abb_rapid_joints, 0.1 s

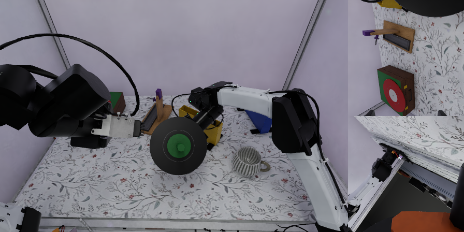R joints 38 133 117 -71 -66 52, 266 6 160, -57 73 -38, -46 -67 -59, 20. L joints -71 72 87 -73 -36 39, 188 174 319, 68 -19 -71, -71 9 -70, 54. Camera -166 -6 654, 76 3 -65, 3 -100 -2
T_ROB_R: MoveAbsJ [38.4,133.2,116.6,-70.8,-66.4,51.6], vmax, fine, tool0;
T_ROB_R: g_MoveTo 19.6;
T_ROB_L: MoveAbsJ [-71.1,72.5,86.6,-73.1,-36.2,39.4], vmax, fine, tool0;
T_ROB_L: g_MoveTo 53.7;

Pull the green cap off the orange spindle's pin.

T_ROB_R: g_MoveTo 0.0;
T_ROB_L: MoveAbsJ [-76.6,81.0,94.6,-76.3,-39.0,32.9], vmax, fine, tool0;
T_ROB_L: g_MoveTo 54.5;
